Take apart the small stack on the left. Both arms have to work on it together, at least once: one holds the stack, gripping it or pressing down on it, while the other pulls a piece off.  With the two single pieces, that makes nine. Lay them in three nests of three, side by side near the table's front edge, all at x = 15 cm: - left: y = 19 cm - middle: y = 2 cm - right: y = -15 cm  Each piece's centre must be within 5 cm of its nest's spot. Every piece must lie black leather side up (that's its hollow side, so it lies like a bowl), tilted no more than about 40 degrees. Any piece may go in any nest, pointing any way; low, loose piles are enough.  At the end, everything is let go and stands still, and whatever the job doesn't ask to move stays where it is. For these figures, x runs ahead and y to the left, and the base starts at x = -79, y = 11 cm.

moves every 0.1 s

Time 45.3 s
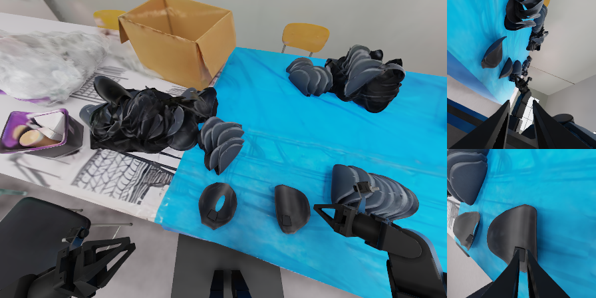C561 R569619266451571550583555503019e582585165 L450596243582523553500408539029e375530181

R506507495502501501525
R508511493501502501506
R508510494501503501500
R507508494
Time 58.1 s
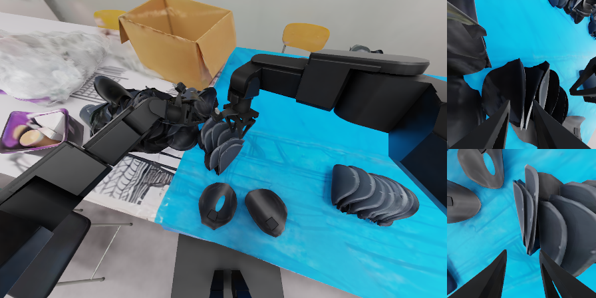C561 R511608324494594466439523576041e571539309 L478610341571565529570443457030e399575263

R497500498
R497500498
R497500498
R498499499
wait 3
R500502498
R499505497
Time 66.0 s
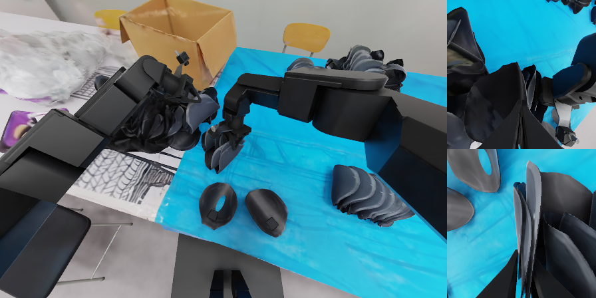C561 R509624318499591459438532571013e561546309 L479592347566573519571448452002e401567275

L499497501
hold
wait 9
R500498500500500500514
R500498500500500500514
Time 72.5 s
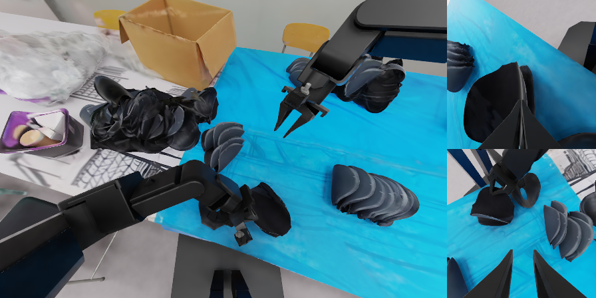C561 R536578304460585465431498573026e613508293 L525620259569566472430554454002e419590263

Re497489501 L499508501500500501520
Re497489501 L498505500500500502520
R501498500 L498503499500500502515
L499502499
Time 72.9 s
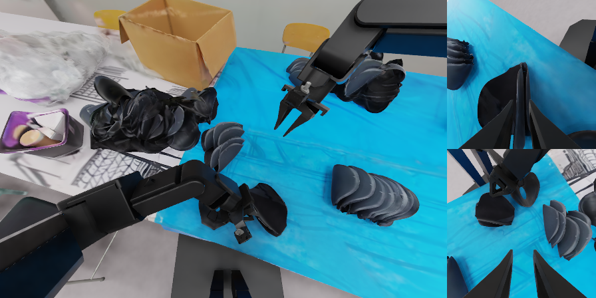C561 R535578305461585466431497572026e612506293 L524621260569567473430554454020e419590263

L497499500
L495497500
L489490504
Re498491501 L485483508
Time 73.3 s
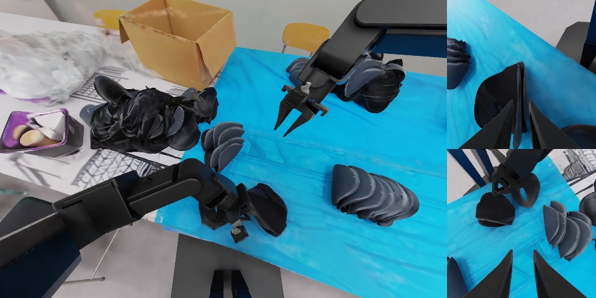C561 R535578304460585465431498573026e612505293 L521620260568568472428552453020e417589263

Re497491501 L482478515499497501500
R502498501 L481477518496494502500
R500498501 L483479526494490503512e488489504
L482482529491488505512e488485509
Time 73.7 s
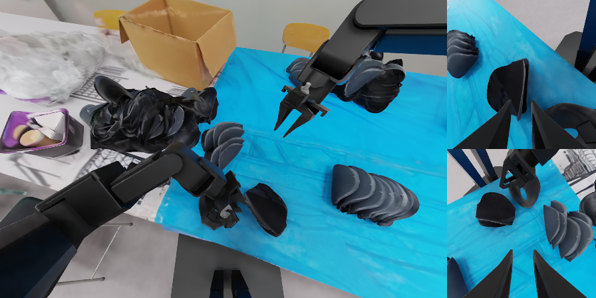C561 R536578304461585465431498573026e611504293 L514610266568567471431545443028e412585263

L479493538491487509507
L480496540489485508500
L487501527493490506500e488478516
Re498491500 L485504527493491507500e486473518
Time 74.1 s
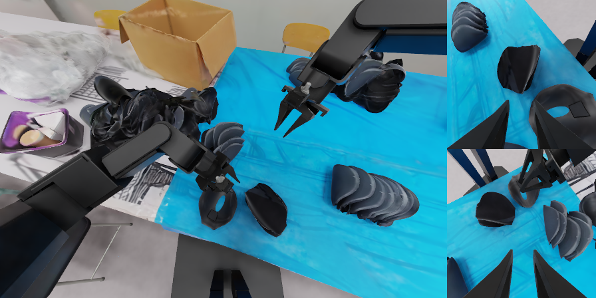C561 R535578304460585465431498573026e611504293 L508607278568568473439531427031e407578268

Re497491500 L480505526490492509500
L484506524493492507500
L483506526492490507500
L483504525489490507500
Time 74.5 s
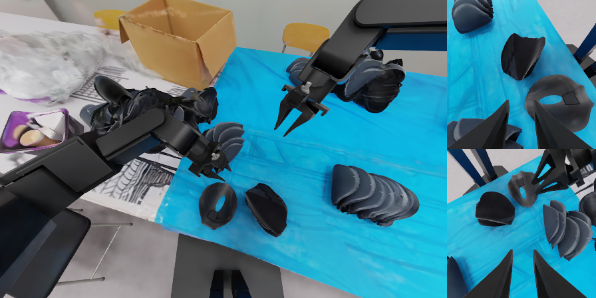C561 R536578305461585466431497573026e611502293 L502607287565570471446516417031e403570274

L483506527493491507500
L482505528492490506500
L482505526489490507500
L483507526492491508500e497479513
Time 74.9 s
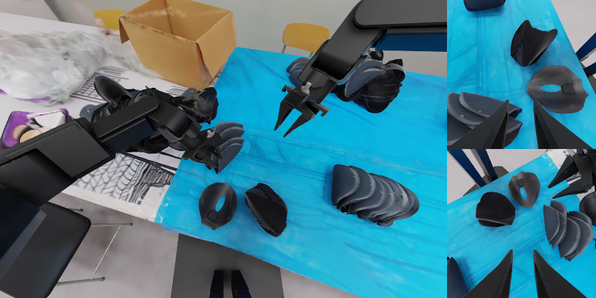C561 R536578304460585465431498573026e611502293 L495607298564571471457502410031e401563278

L482505528492491507500
L480504526489490507500
Re498493500 L482507525493491507500
Re498493500 L481506527492490507500
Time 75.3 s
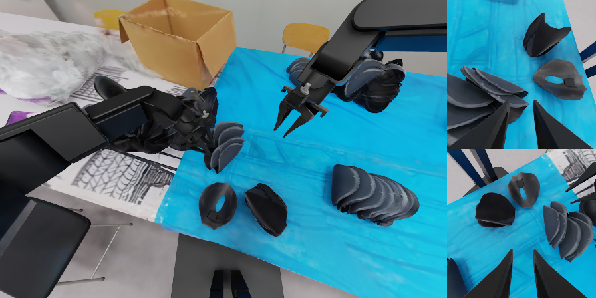C561 R535578304460585465431498573026e610502293 L490607307563572470469488406032e401555283

R501498500 L481505527489489508500
R499498500 L482506526493491508500
R499498500 L483505527492491507500
L482506527488489507500
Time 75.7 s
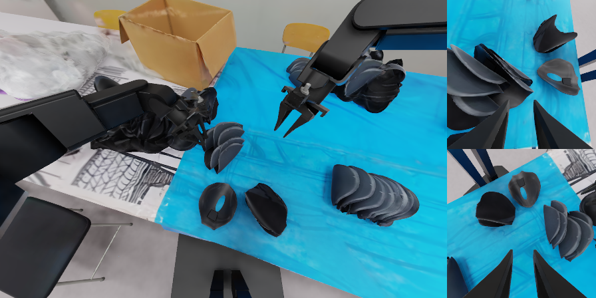C561 R536578304461585465431498572026e610501293 L482607317561572468484472405032e402549287

L485508523493492507500
L489508521492491507500
L492509517489490507500
L494510515493494507500
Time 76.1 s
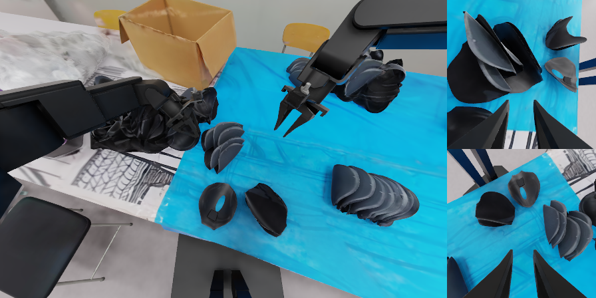C561 R536578304461585465431498573026e610501293 L476609325559574468500460408032e404545291

L495508513493493505500
L498509511491492505500
L494514511492493507500
L493514509495495505500
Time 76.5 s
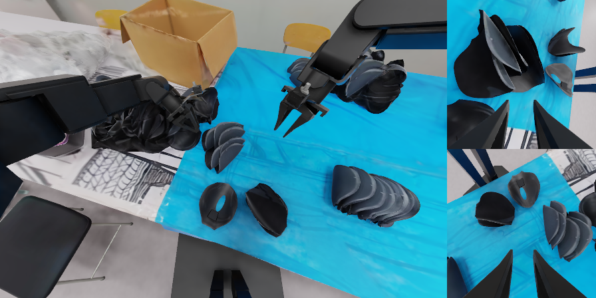C561 R535578304461585465431498573026e610501293 L476608329560573467508453412032e406543293

L500500500500500500500 B500500500
L500500500500500500500
L503502495
L504502495
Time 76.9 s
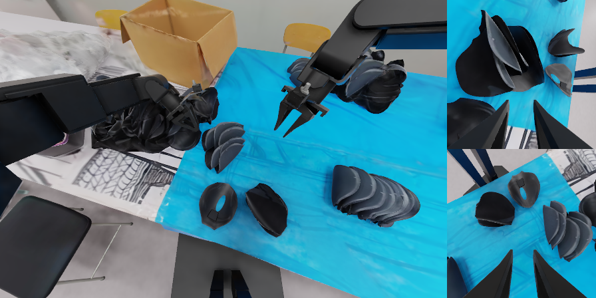C561 R535578304461585465431498573026e610501293 L476607329560573467509453412032e406542293

L503502494
L502502495
L502502496
L502502495
L503504495499500502507
L504505497498499504507
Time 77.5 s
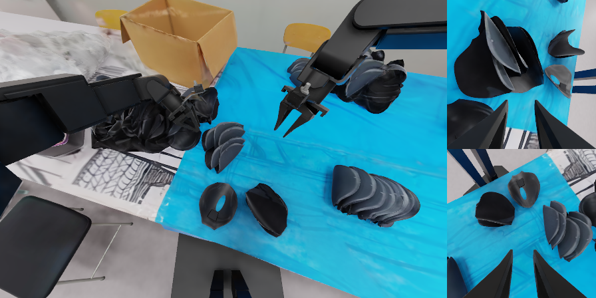C561 R535578304461585465431498573026e610501293 L477607329560573467510452413036e406542293

L505509497498498508500
L508513498497496511500
L511512497497496511500
L511511498497497511500
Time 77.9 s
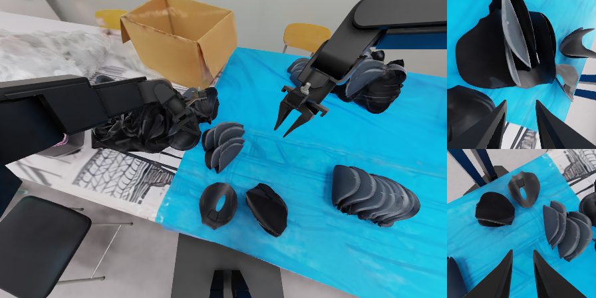C561 R535578304461585465431498573026e610501293 L476613329550580469527451417037e406542293

L513509497498499509500
L512504497499501505500
L509504497500501504500
L508505500499499505500
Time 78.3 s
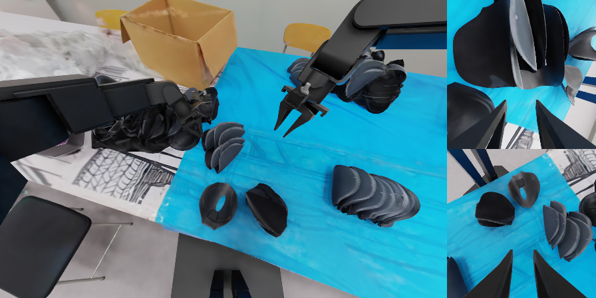C561 R535578304461585465431498573026e610501293 L478616329544584468535452420037e409542295

L509505498499500506500
L511505499499500505500
L509502498
L508502499500501503500
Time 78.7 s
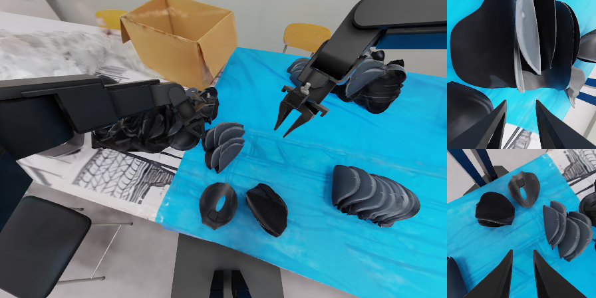C561 R535578304461585465431498573026e610501293 L479618329540586468540452422037e411543296

L506504500499499504500
L507502498
L508500498
L506499499
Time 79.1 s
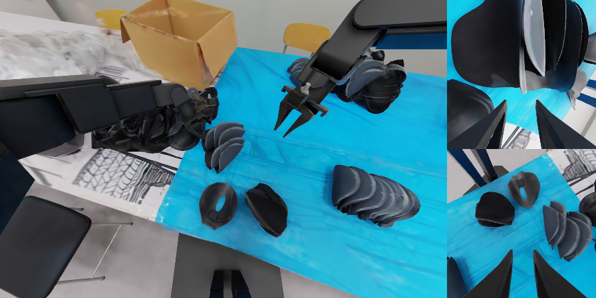C561 R535578304461585465431498573026e610501293 L479619329538587468542453422037e412543296

L506499499
L506499499
L506499499
L505499499
L502499500
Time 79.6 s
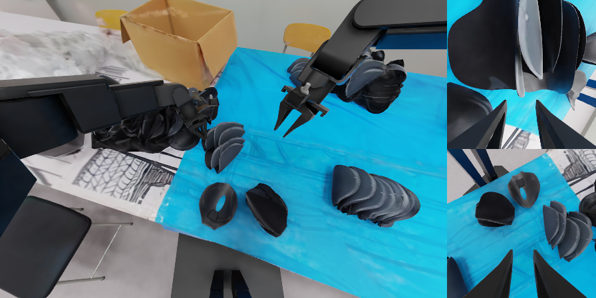C561 R535578304461585465431498573026e610501293 L480619329538587467541453422037e412543297

hold
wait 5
L502502499500500501500
L504504498499500502500
L507509495499501503500
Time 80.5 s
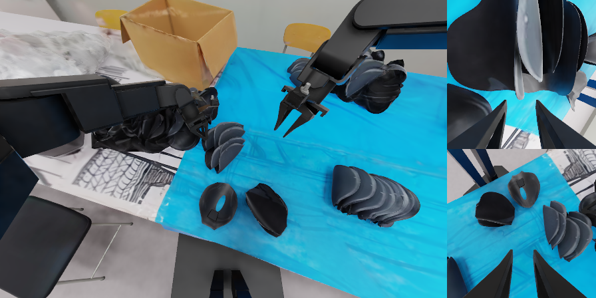C561 R535578304461585465431498573026e610501293 L481620328536587467542453422037e413543297

L509513494
L508516493499500502500
L506519491
L504518492
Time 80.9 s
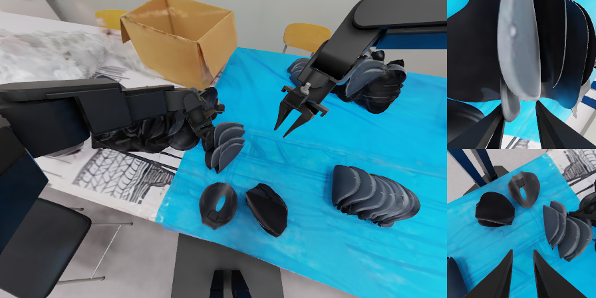C561 R535578304461585465431498573026e610501293 L486624326534588466541454421037e417545298

L500515495
L498510498
L498508498
L499505496499498501485
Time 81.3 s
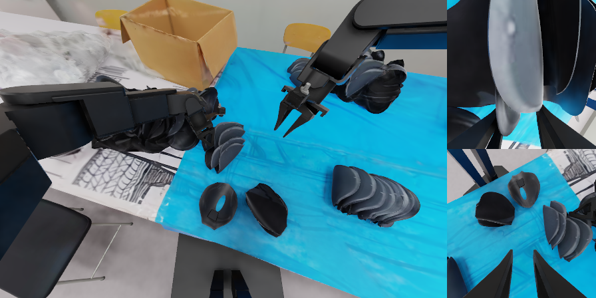C561 R535578304461585465431498573026e610501293 L486626326534588466542454422034e418547298

L500503493499498501485
L500502493499500500470
L499502493499501499479
L497504496499499500492
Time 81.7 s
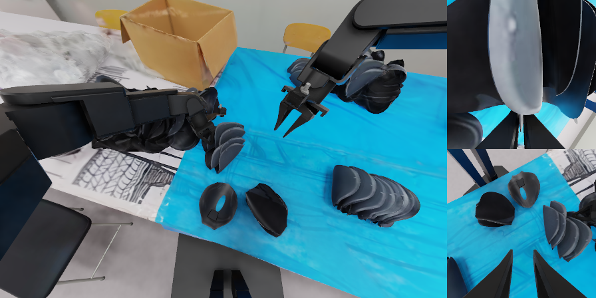C561 R535578304461585465431498573026e610501293 L487626325533588466543454422004e418547298

L496504497
L497503496
L497503496
L499501498
L499499500
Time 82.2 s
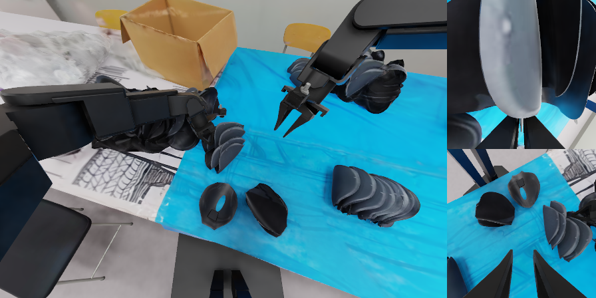C561 R535578304461585465431498573026e610501293 L487627325534588466543454422004e418547298

L499493505
L498488509
L498477513
L498468516
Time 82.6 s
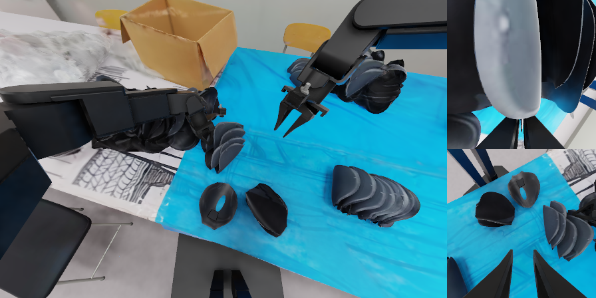C561 R535578304461585465431498573026e610501293 L486624325532588463542452423004e418546299

L501462517
L500462512
L498471507e494477503
L497478506e496478503
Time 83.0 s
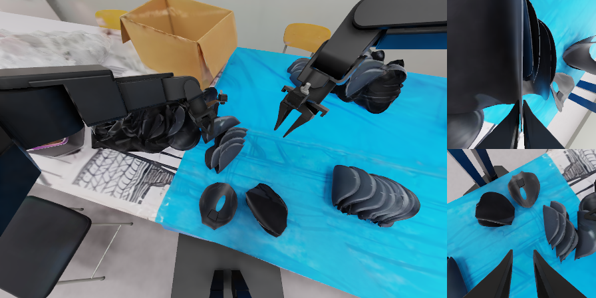C561 R535578304461585465431498573026e610501293 L488612328534587465542453423004e416540300

L495487505
L496494503
L496497502
L496496503
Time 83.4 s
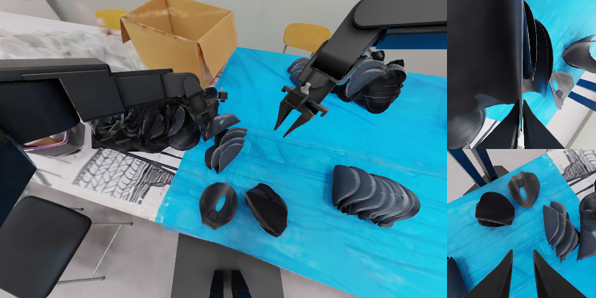C561 R535578304461585465431498573026e610501293 L488611328533588465542453422004e416537300

L496496503
L496496503
L497496503
L499496503
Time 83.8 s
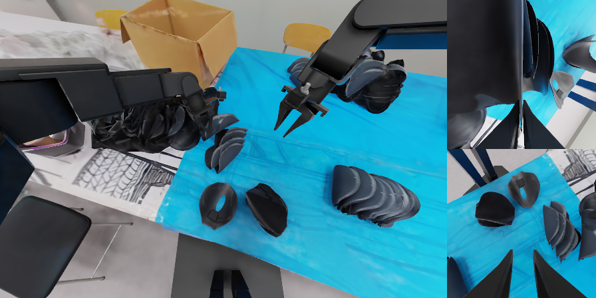C561 R535578304461585465431498573026e610501293 L487611328533588465542453422004e415537300

L500497502
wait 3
L500496499501502500497
L501493497502504499497
L504486494505508499497
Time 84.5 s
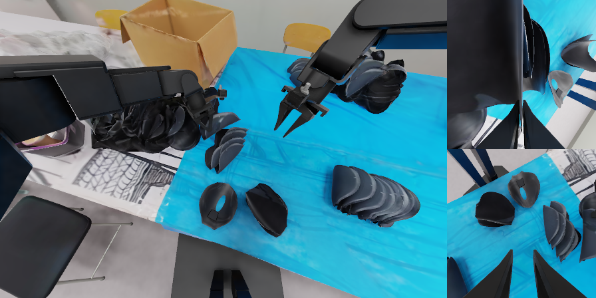C561 R535578304461585465431498573026e610501293 L487608328533588466540454421004e415535300

L505481490506511498497
L508474487508515497497
L508471486510517497497e497476502
L510474483510518497497e498477502
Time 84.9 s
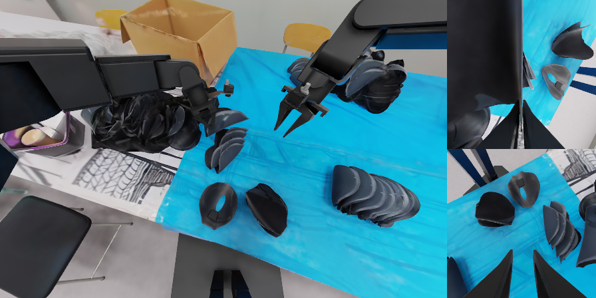C561 R535578304461585465431498573026e610501293 L490598324531590470521463410004e413529300

L509479481511518498497
L513490474509518497497
L515496470509518497497
L519501468509518496497
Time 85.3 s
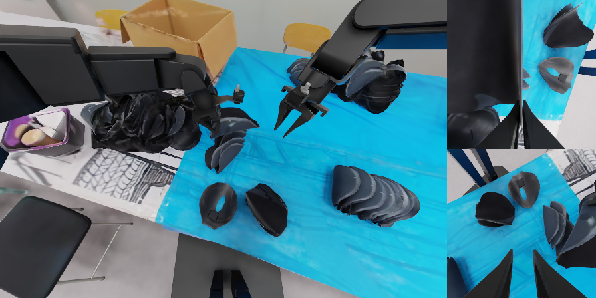C561 R535578304461585465431498573026e610501293 L494595315527594477498477403004e413526301

L521505465508519496497
L515505475504512498497
L517507473504512498497
L520509470507516497497
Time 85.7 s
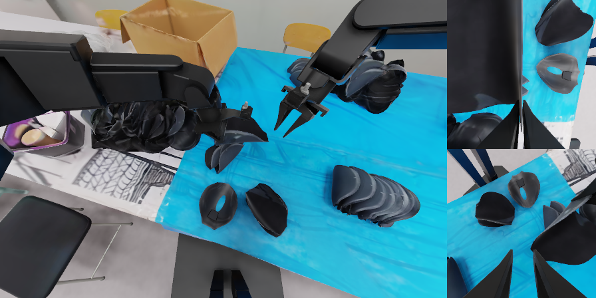C561 R535578304461585465431498573026e610501293 L499597308526595483480488403004e414528301

L518507471503513497497
L518508470503513497497
L519509470507516497497
L516507472503513498497
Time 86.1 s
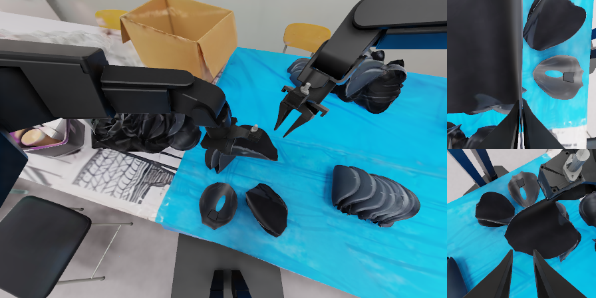C561 R535578304461585465431498573026e610501293 L504600299526596486464497407004e417532302

L518506469504514497497e514518503
L518508471508515497497e515521502
L518506470502512497497
L520504472504514496497
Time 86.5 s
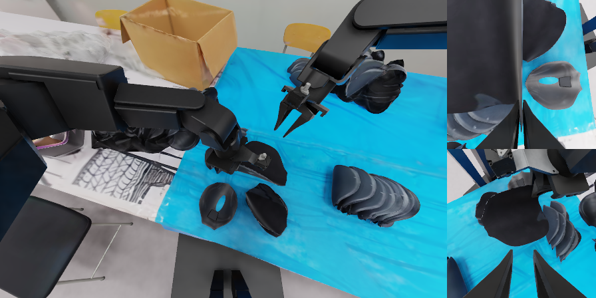C561 R535578304461585465431498573026e610501293 L509603290526596490449504414004e422538303

L519507475509515496497
L521511466507519496497
L520515462506521496497
L515518472508518497497
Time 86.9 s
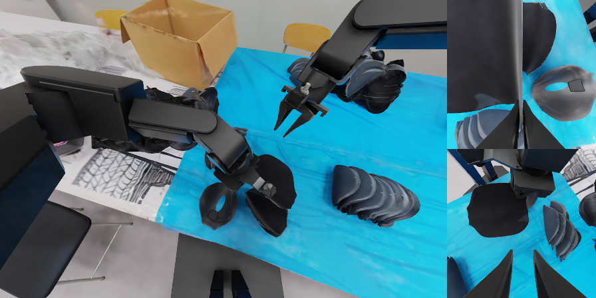C561 R535578304461585465431498573026e610501293 L515608282529596497431519430004e429543304

L513520475507518497497
L512522476506518497497
L513522479507517497497
L511524482505513497497
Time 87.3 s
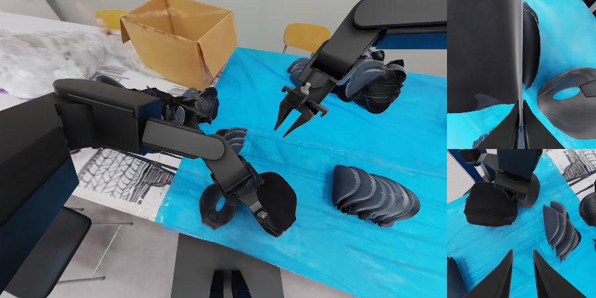C561 R535578304461585465431498573026e610501293 L518616275533595501418529451004e434549304

L509525484503510498497e511524493
L505524490502506499497
L506522494
L504516499
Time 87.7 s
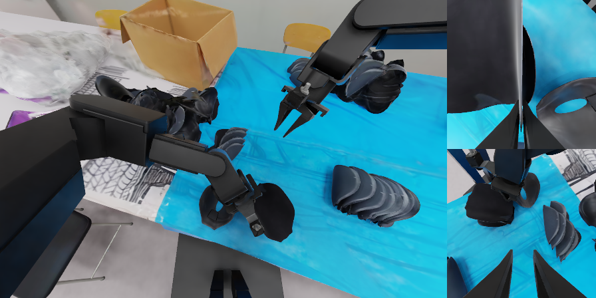C561 R535578304461585465431498573026e610501293 L519624272534594501415531458004e436556301

L505511499
L505505499501501500518
L505503498501501500518
L505501497500501500514
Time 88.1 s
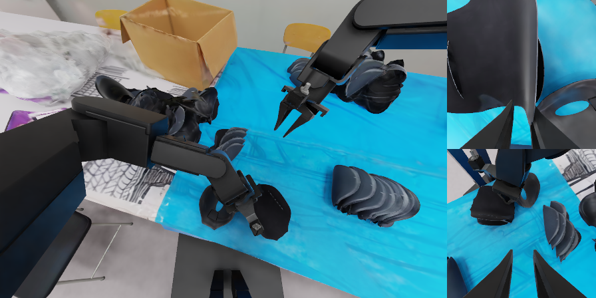C561 R535578304461585465431498573026e610501293 L519625272534594501415531457020e436556301

L504501497
L503497498
L502494498
L498485499
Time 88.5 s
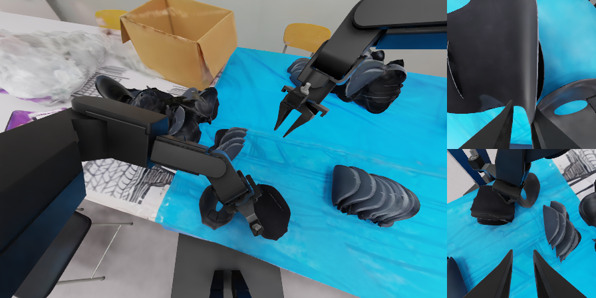C561 R535578304461585465431498573026e610501293 L518625271533594500415530457020e435555301

L495477500
L487468505501502496500
L478465510501500494500
L471470514501499494500
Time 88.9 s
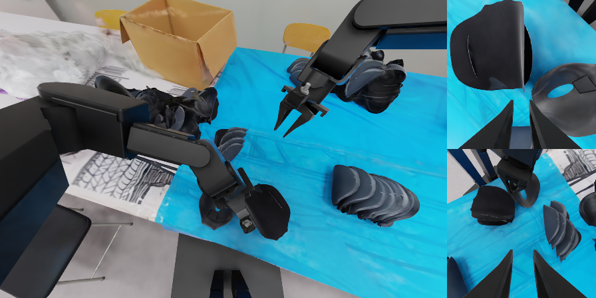C561 R535578304461585465431498573026e610501293 L511614273537593499416533458020e426548301

L473475512499500493500
L473479515501500493500
L483486512502499496500
L483488511501499496500e471492485
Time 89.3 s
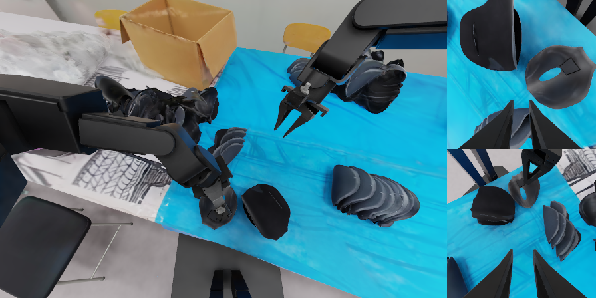C561 R535578304461585465431498572026e610501293 L501607277544590498418539458020e410540296

L479486511500501494500
L469484518501498494500
L476490513501499497500
L479488514501499496500
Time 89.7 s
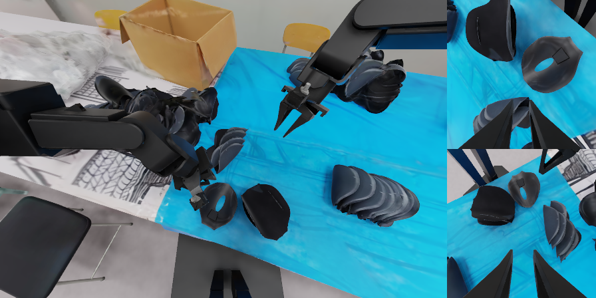C561 R535578304461585465431498572026e610501293 L492603281550587496421544457020e396535287

L476486515501500494500
L467485520501498495500
L476489516502498497500
L478491516502498497500
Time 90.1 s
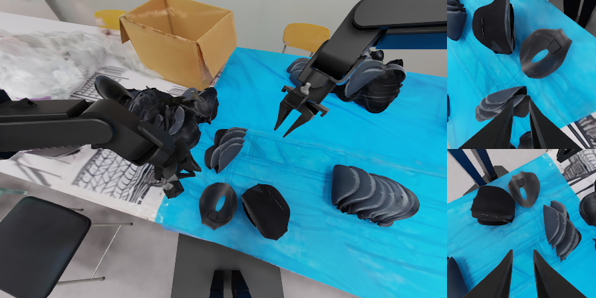C561 R535578304461585465431498573026e610501293 L482599285555584496424548456020e387529279

L475489516500500494500
L467489521501497495500
L473494521502496497500
L479496518501497497500
